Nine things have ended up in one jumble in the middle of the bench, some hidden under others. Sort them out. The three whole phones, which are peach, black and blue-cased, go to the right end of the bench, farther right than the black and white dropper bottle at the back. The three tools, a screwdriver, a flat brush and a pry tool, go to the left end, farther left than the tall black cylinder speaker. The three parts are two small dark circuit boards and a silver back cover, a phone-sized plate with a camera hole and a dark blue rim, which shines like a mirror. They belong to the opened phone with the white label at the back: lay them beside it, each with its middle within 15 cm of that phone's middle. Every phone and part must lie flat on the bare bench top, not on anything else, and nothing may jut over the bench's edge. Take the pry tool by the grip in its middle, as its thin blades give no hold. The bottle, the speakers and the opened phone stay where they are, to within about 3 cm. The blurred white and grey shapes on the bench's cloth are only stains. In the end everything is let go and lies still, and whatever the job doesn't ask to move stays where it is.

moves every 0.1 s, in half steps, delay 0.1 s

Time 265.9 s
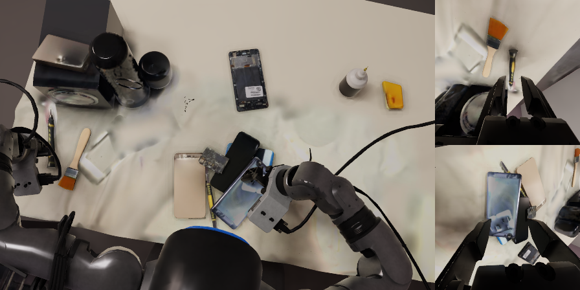C579 R515726269454589500425462554066e565687233 L408729288498599512401500488025e420659251

R518524511502514491508e503498495
R512514508503506493500
R509508506505502495500
R507506505503500495500
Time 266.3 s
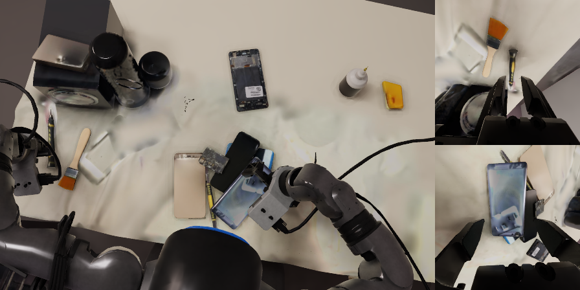C579 R517730270456590503430464561081e565687232 L408729288498599512401500488025e420659251

R507504507503500495500
R507504505503500495500
R505504503503500495500
R505504503503500495500
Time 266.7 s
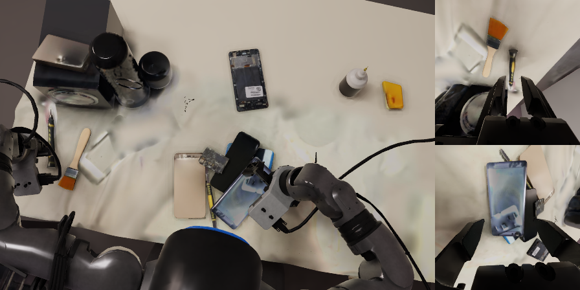C579 R517730270456590503430464561081e565687232 L408729288498599512401500488025e420659251

R505504503503500495500
R505504503503498495500
R505504503503498495500
R505504503503498495500
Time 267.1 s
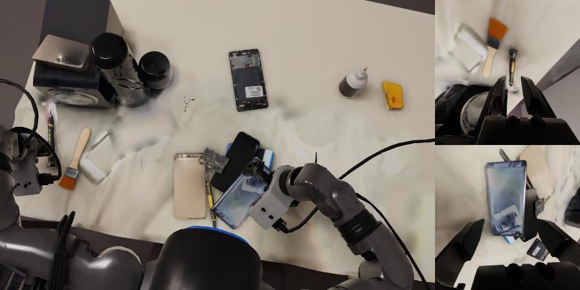C579 R517730270456590503430464561081e565687232 L408729288498599512401500488025e420659251

R505504503503500495500
R505504503503500495500
R505504503503500495500
R505502503
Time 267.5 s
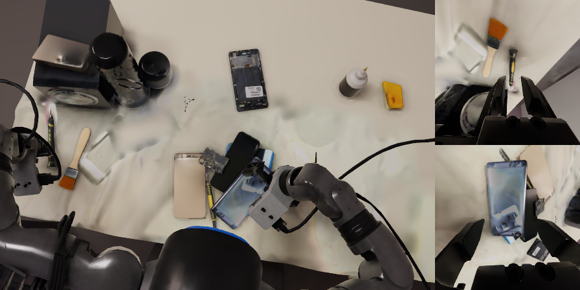C579 R517730270456590503430464561081e565687232 L408729288498599512401500488025e420659251

R505502503
R504502501
R502502502
R502502502
R503502504
R502502502
R504502501
R504502501
R505502503
R505502503
R504502501
R503506504
R501510504
R501512506504500497500
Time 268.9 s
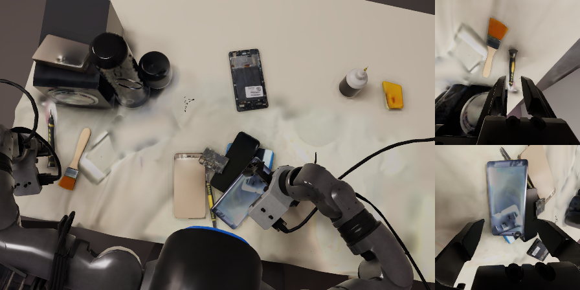C579 R517730270457590503429464561081e565687232 L408729288498599512401500488025e420659251

R501512506
R501514506
R499514504502498500500
R499514504
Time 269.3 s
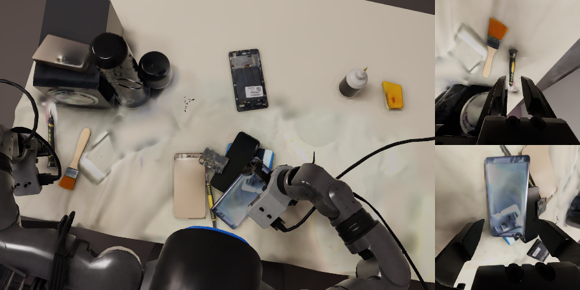C579 R517732271457590504429464560081e564688232 L408729288498599512401500488025e420659251

R501514504
R499512506
R499512506504500499500
R499512506
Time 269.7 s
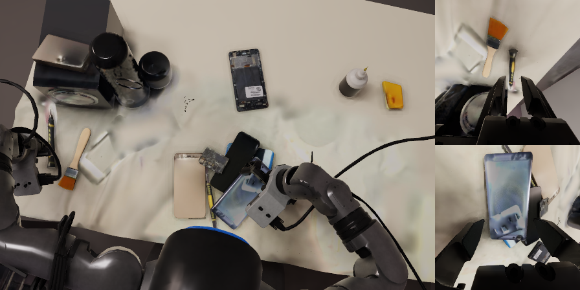C579 R516734271456590504429463560081e564689232 L408729288498599512401500488025e420659251

R501514506
R501514504
R500512502
R500512502
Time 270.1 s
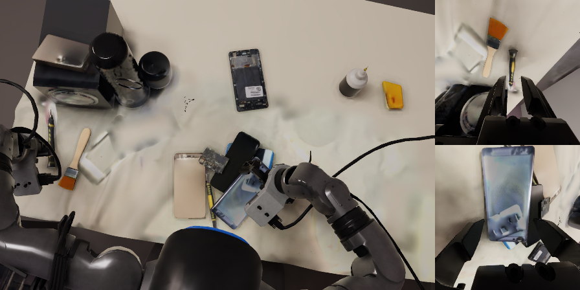C579 R516736272456590505429462560081e563690233 L408729288498599512401500488025e420659251

R500512502
R499514504
R500510502
R501510504
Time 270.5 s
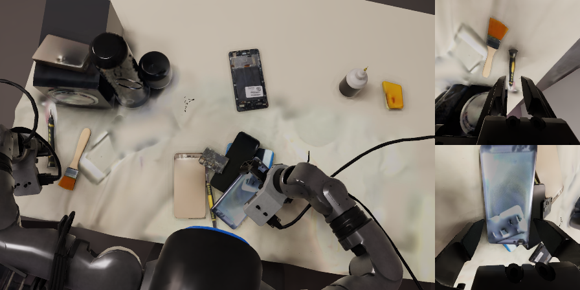C579 R515737272456590505429462560081e562690233 L408729288498599512401500488025e420659251

R501510504
R501510504
R499510504
R499510504
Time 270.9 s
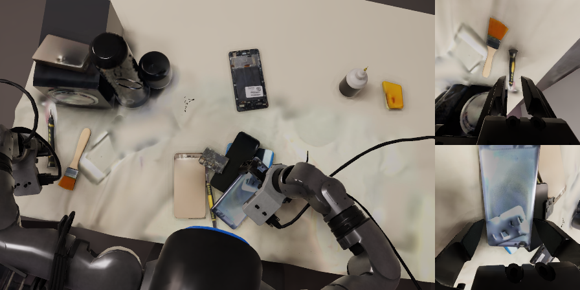C579 R515739272456590504429462560081e562691233 L408729288498599512401500488025e420659251

R500500500500500500500
R500500500
hold
hold
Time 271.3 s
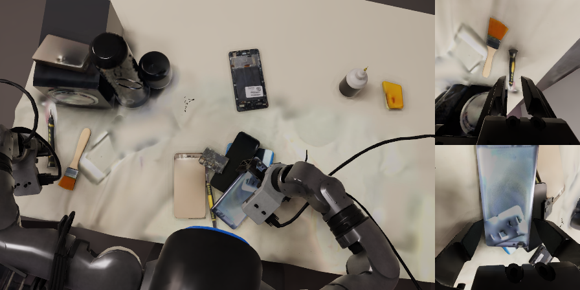C579 R515738273456590505429462560081e561691234 L408729288498599512401500488025e420659251

R500502500500500500491
R500504500500500500491
R500502500500500500460
R498502498500498500460
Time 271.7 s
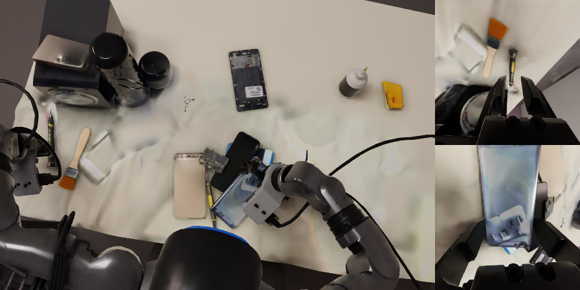C579 R515739273456590505429462560072e561691234 L408729288498599512401500488025e420659251

R498500498500498502460
R500500498500500500460
R498500500500500500460
R500488500
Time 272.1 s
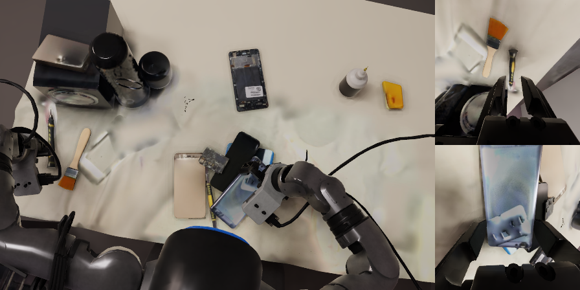C579 R515739273456590504429462560070e561691234 L408729288498599512401500488025e420659251

R500476498
R498430500
R494388501
R490408500499500506490
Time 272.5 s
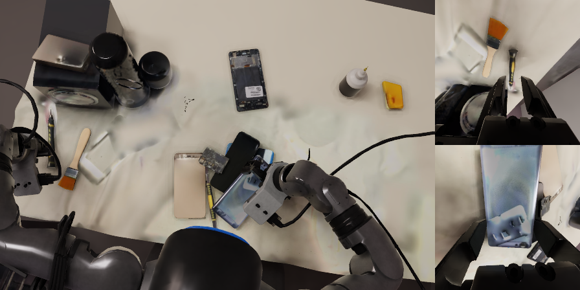C579 R516732273459591505428464559070e563689234 L408729288498599512401500488025e420659251

R489454494498500509490
R493488495497500507490
R498494498
R498494498
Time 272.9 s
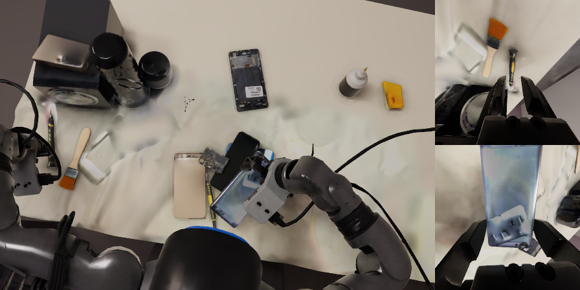C579 R515725273457590505428463559070e564686235 L408729288498599512401500488025e420659251

R498494498
R498496498
R498496498
R498496498
R498496498
R498496498
R498496500
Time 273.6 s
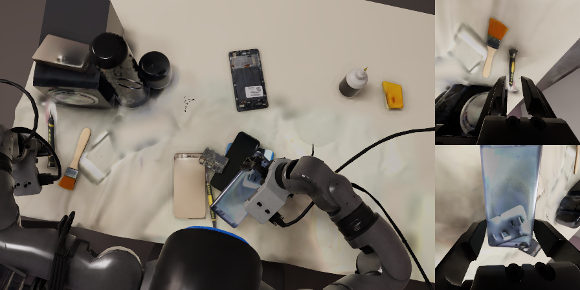C579 R515724273457590505428463559070e564686235 L408729288498599512401500488025e420659251

hold
hold
hold
R507498513498512500490
R513498524494522501490
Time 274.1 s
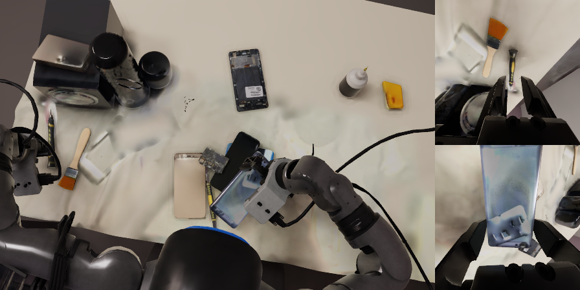C579 R515724273456590504429462560070e564686235 L408729288498599512401500488025e420659251

R528498547489544504490
R537500564483560507490
R543500573477572509490
R544498575476576511490
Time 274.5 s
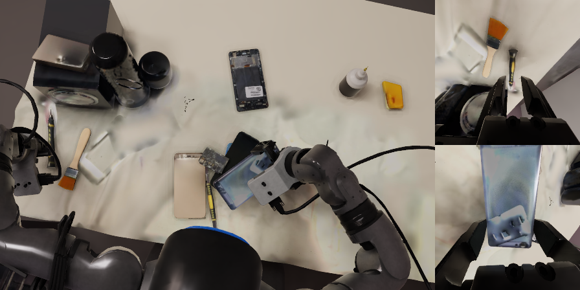C579 R520724281456589510449466579070e564686236 L408729288498599512401500488025e420659251

R545498571475578509490
R546500566473580509490
R542500557473580506490
R540500549470580504490e482484534
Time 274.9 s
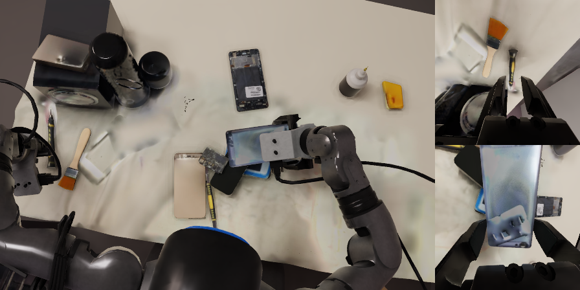C579 R527724293457589517493478597070e561686241 L408729288498599512401500488025e420659251

R537500540472580502490e482484534
R535504534472582502490
R531506524473582499490
R533502522475582497490
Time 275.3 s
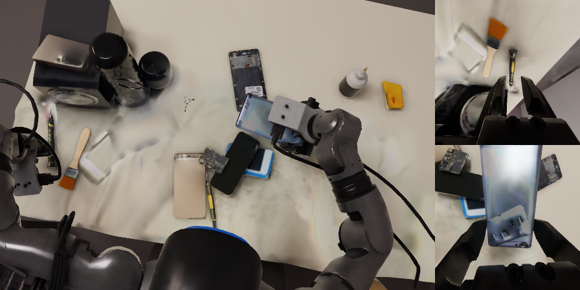C579 R533724300464591521539494592070e557684247 L408729288498599512401500488025e420659251

R530500518479582496490
R534500518480586494490
R536500517482586493490
R540498518486586493490
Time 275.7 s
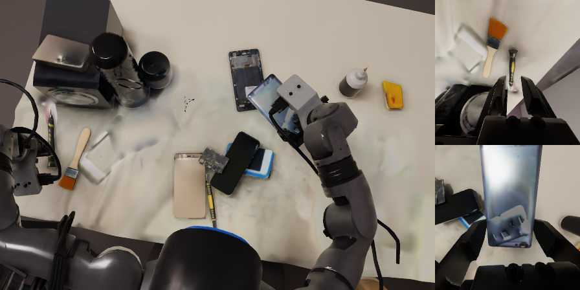C579 R536724303474594523578506563070e550683252 L408729288498599512401500488025e420659251

R544498518490584490490
R548496517491584487490
R539534511496556489490
R531572504498530488490
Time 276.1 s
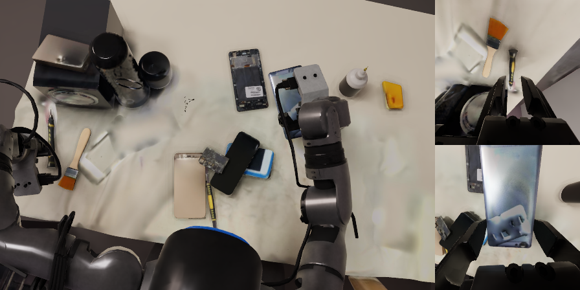C579 R538726306485596525598510520070e541682257 L408729288498599512401500488025e420659251

R524580505502508487490
R522564510504502487490
R520546508504498487490
R516536507504496487490
